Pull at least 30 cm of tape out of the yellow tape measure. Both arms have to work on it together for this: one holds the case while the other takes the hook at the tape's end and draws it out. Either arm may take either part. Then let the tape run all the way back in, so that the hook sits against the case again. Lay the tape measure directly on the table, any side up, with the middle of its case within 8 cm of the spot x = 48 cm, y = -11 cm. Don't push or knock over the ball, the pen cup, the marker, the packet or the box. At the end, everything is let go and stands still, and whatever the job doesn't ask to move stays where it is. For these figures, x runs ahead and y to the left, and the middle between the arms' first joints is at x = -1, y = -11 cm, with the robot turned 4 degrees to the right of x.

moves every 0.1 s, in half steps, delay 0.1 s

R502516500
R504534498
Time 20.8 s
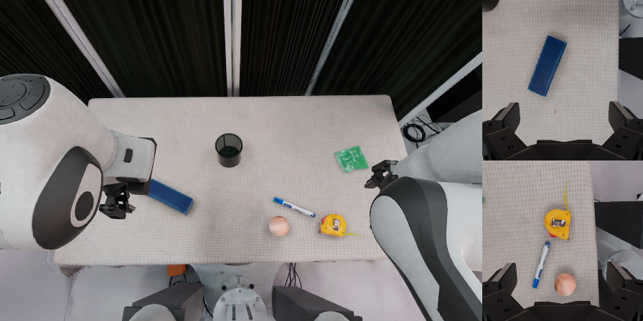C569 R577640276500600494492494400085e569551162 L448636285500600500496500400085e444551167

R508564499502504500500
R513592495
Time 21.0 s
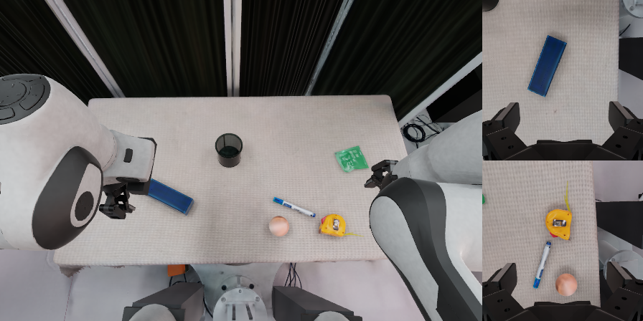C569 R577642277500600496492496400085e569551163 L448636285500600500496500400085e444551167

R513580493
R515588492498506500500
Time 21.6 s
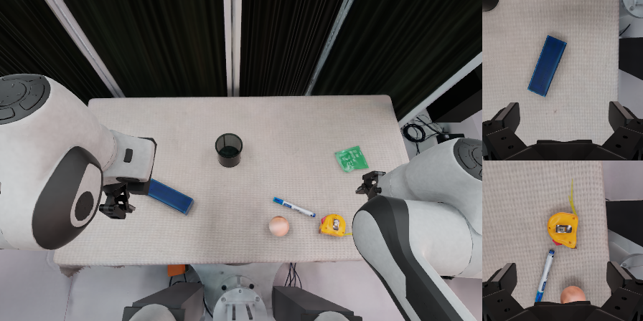C569 R579659276500600498489498401085e569548168 L448636285500600500496500400085e444551167

R515594494500510500500
R515594494500508500500
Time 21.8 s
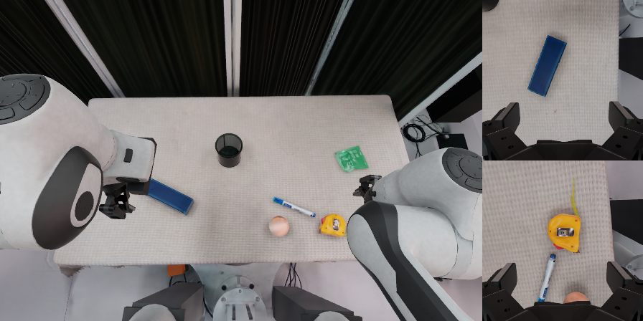C569 R580665276500600500487500401085e569547172 L448636285500600500496500400085e444551167

R513590493498508500500
R511582493498506500500
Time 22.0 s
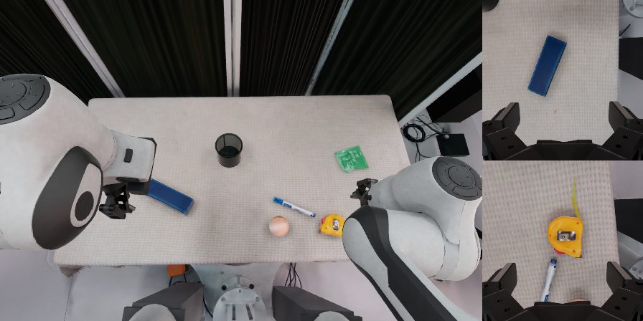C569 R580671276500600501486501401085e569546176 L448636285500600500496500400085e444551167

R509574493498506500500
R509564493
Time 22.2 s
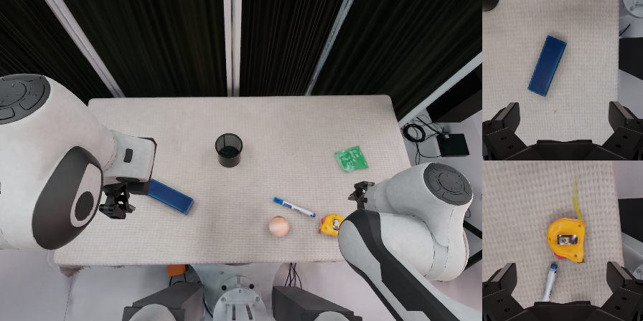C569 R581676276500600501485501401085e570545180 L448636285500600500496500400085e444551167

R509554493
R509546493
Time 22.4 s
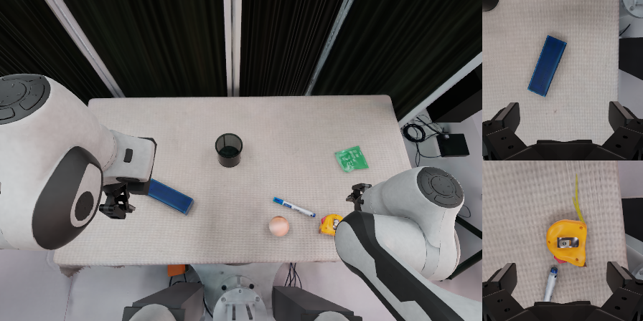C569 R581679276500600501484501401085e570544184 L448636285500600500496500400085e444551167

R507540493
R507536493
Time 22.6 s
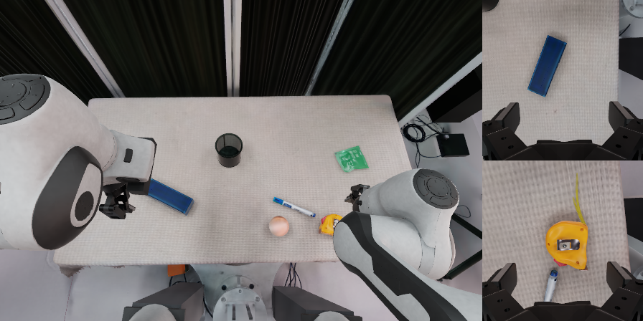C569 R581681276500600501484501401085e570544187 L448636285500600500496500400085e444551167

R507536493
R507536491
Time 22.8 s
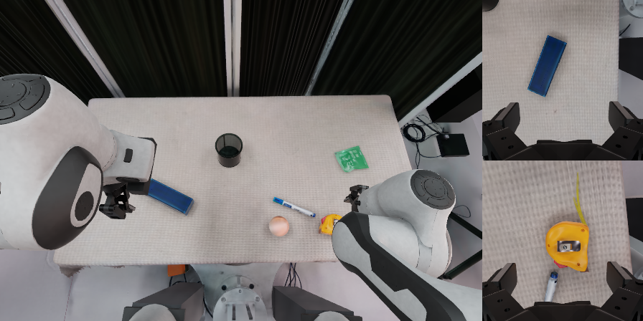C569 R581682276500600501484501401085e571544189 L448636285500600500496500400085e444551167

R507534491
R505528491
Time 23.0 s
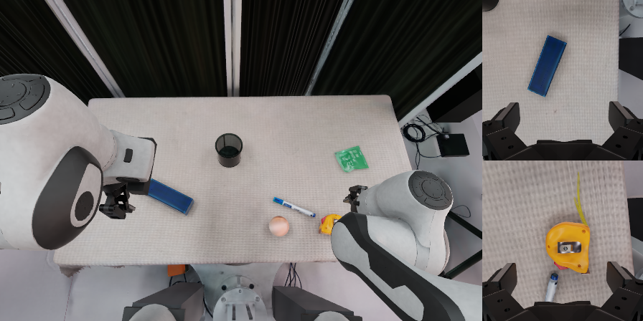C569 R581684276500600501484501401085e571543190 L448636285500600500496500400085e444551167

R505522491
R505516493
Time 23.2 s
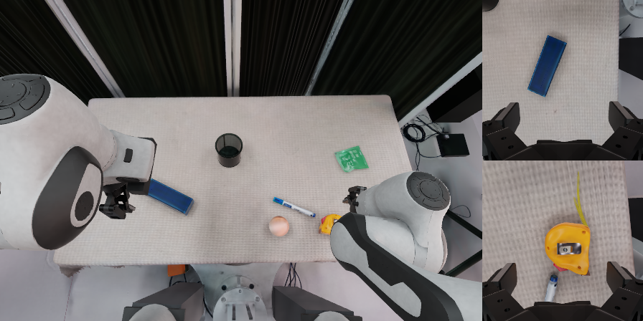C569 R581685276500600501484501401085e571543191 L448636285500600500496500400085e444551167

R505514493
R505514493
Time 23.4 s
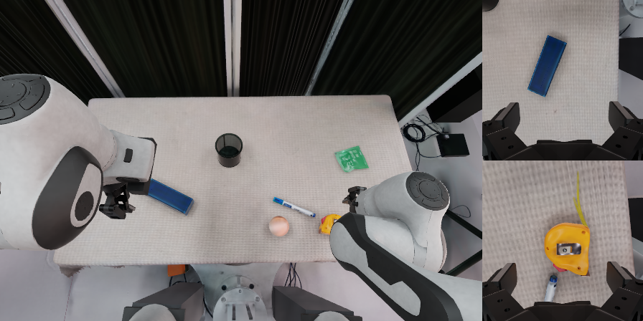C569 R581685276500600501484501401085e571543192 L448636285500600500496500400085e444551167

R505514493
R505510495
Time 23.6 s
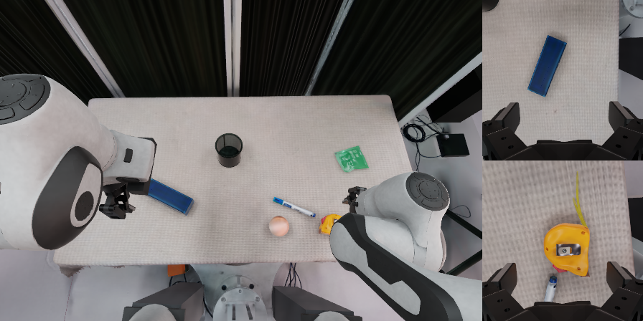C569 R581686276500600500483500401085e571543193 L448636285500600500496500400085e444551167

R504506496
hold
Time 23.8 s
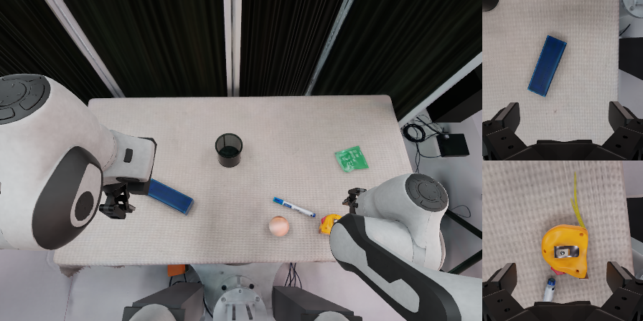C569 R582687275499600500483500402085e571543193 L448636285500600500496500400085e444551167

hold
hold
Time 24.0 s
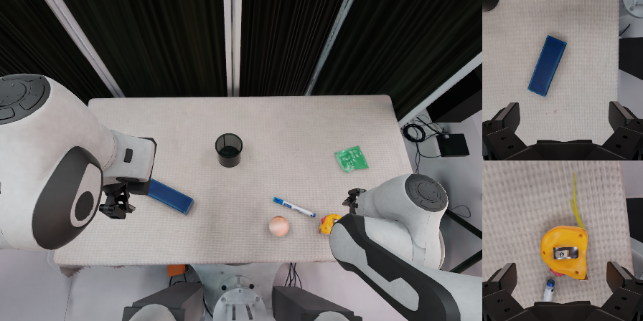C569 R582687275500600500483500402085e571543194 L448636285500600500496500400085e444551167

hold
hold
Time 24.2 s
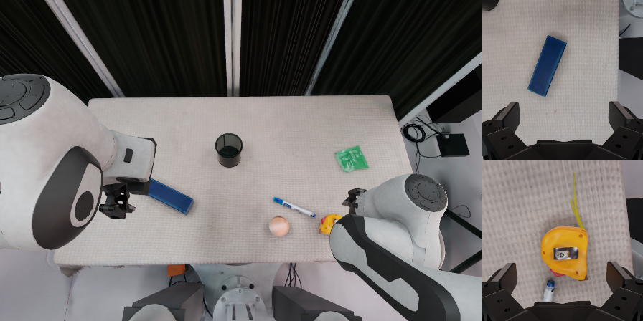C569 R582687275500600500483500401085e571543194 L448636285500600500496500400085e444551167

R498512500
R496526498
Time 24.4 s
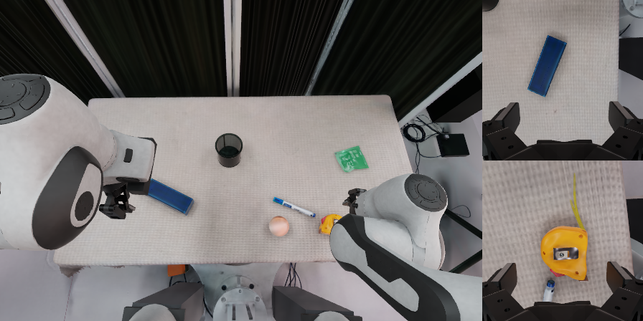C569 R582687275500600500483500401085e571543194 L448636285500600500496500400085e444551167

R496550496500502500500
R495570493
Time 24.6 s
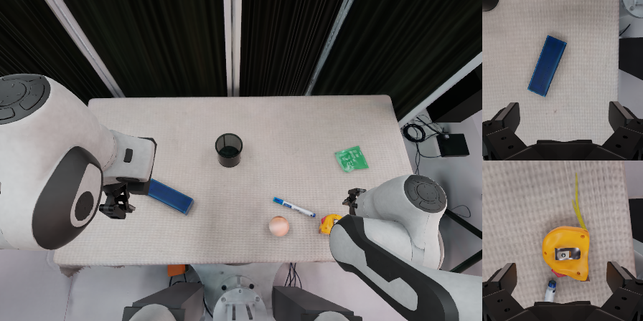C569 R582688276500600501483501402085e572543196 L448636285500600500496500400085e444551167

R495580493
R495578495
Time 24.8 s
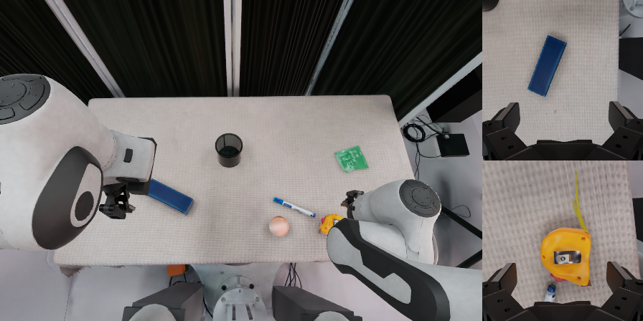C569 R582693275500600502482502402085e572543202 L448636285500600500496500400085e444551167

R494568499
R496546502
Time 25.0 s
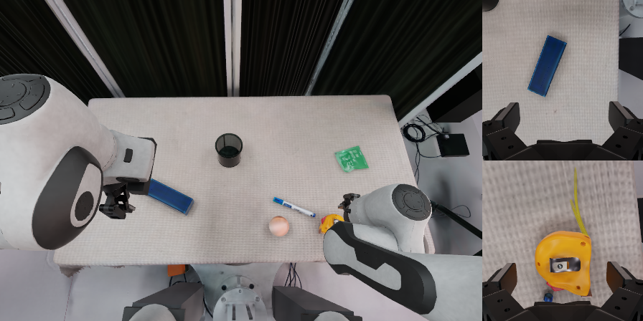C569 R582699274500600501482501402085e573544209 L448636285500600500496500400085e444551167

R495534505
R495526511
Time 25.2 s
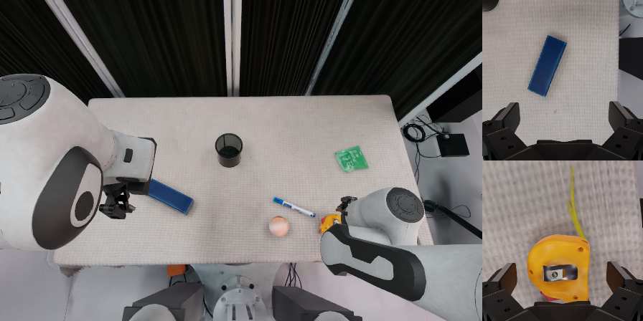C569 R582702273500600500482500402085e573545214 L448636285500600500496500400085e444551167

R496522514
R495524511
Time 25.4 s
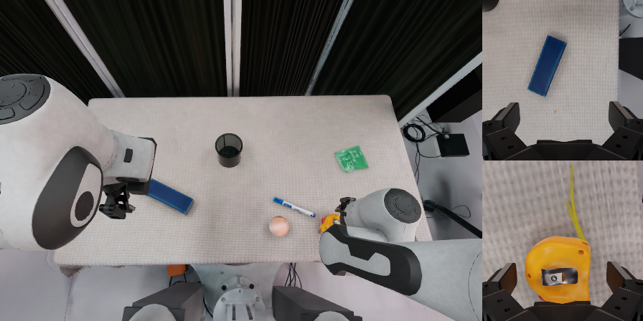C569 R582703273500600500482500402085e574546216 L448636285500600500496500400085e444551167

R495524511
R495526511
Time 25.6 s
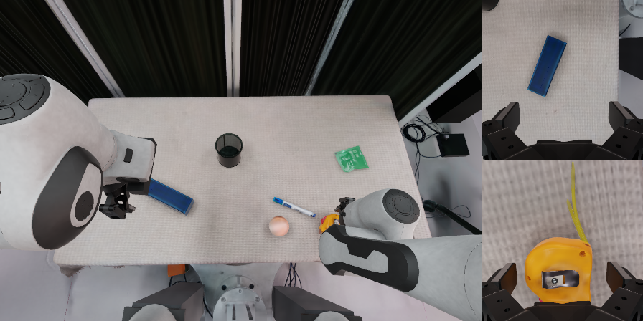C569 R582705273500600501482501402085e574546218 L448636285500600500496500400085e444551167

R495526511
R495520511
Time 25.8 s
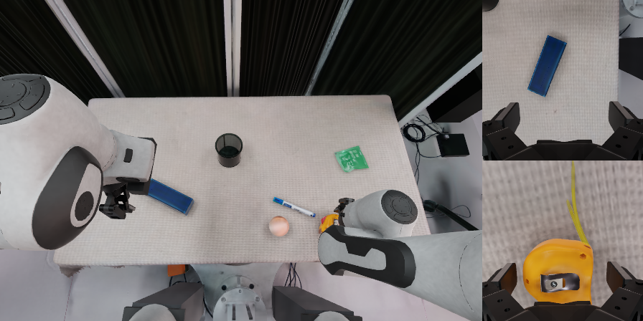C569 R582706273500600500482501402085e574547221 L448636285500600500496500400085e444551167

R495514511
R495510511
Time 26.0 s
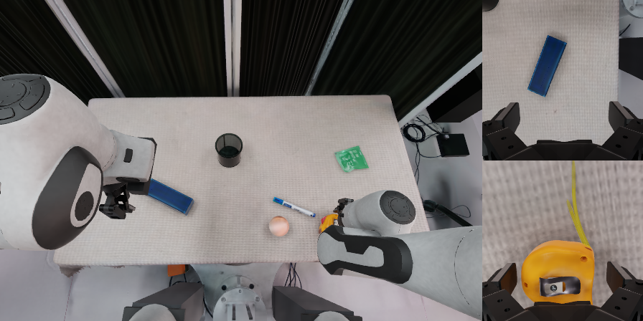C569 R582707273500600500482500402085e574547222 L448636285500600500496500400085e444551167

R495506511
R493504509
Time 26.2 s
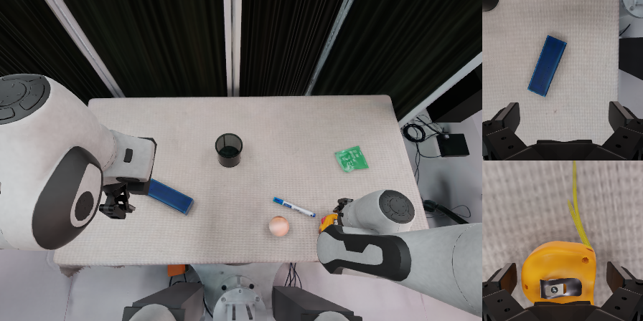C569 R582708274500600500482500402085e574548223 L448636285500600500496500400085e444551167

R493502507
R496502504
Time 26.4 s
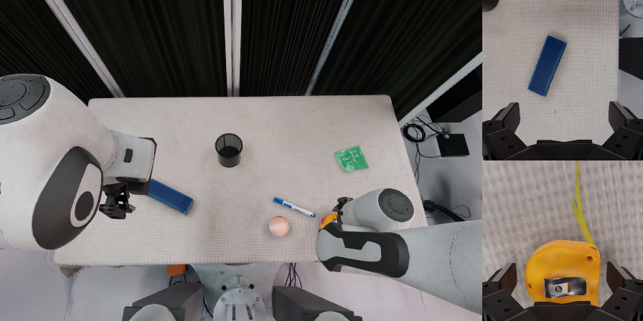C569 R581708275500600500481500402085e574548224 L448636285500600500496500400085e444551167

hold
hold
